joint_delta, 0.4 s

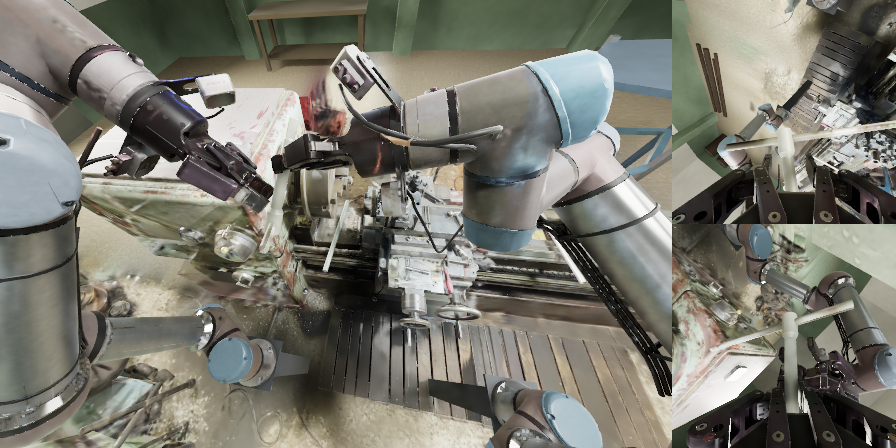R joints 131 -83 61 -132 -46 28, 267 204 951, 5 95 -31, -69 26 68, 19. L joints 56 -105 58 -61 -134 24, 229 236 917, -19 -71 -68, 85 23 -48, 48. Camera 31 77 1162, 54 14 -83, 14 -99 -7

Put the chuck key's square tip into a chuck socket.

R500500500500500500482 L578364725199429536501
